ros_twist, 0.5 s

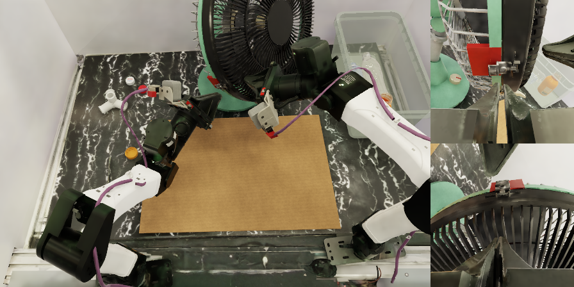R 360 -46 302, 36 82 -45, 24 38 89, 0. L 357 39 263, 77 -61 19, -62 -64 45, 3. Camera -171 63 942, 50 -1 -86, -11 -99 -5

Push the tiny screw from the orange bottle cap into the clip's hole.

right_twist: {linear: {x: 0.000, y: 0.000, z: 0.000}, angular: {x: 0.00, y: 0.00, z: 0.00}}
right_gripper: {position: 0.000}
left_twist: {linear: {x: 0.000, y: -0.002, z: -0.001}, angular: {x: 0.00, y: 0.01, z: 0.00}}
left_gripper: {position: 0.000}
